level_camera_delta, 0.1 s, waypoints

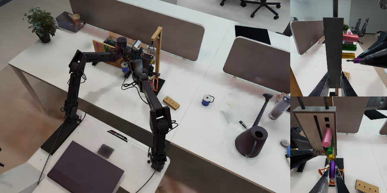R 28 897 897, 37 42 83, 91 0 -40, 10. L 16 906 969, 91 1 -41, -41 -3 -91, 18. Camera 1189, 0 80 60, 100 0 0

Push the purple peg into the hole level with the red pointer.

R499503502498498498490 L499500499500500500483
